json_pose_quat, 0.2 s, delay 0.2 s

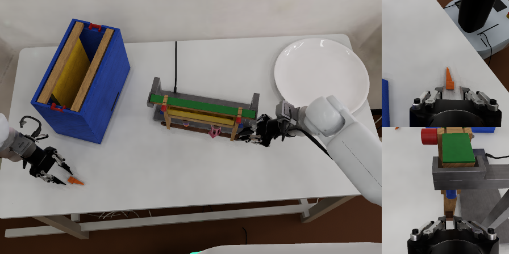R 525 -130 57, 14 61 -78, 98 -22 0, 16. L 417 390 22, -20 -36 -91, -87 48 0, 34. Camera 108 26 1081, 40 -1 -91, -2 -100 0
{"right": {"position": [0.525, -0.130, 0.057], "rotation": [0.205, -0.737, -0.590, -0.259], "gripper": 0.016}, "left": {"position": [0.417, 0.390, 0.022], "rotation": [0.182, 0.496, -0.842, 0.108], "gripper": 0.034}}

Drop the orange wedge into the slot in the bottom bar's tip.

{"right": {"rotation": [0.204, -0.737, -0.589, -0.260], "gripper": 0.000}, "left": {"position": [0.416, 0.383, 0.012], "rotation": [0.182, 0.495, -0.843, 0.110]}}
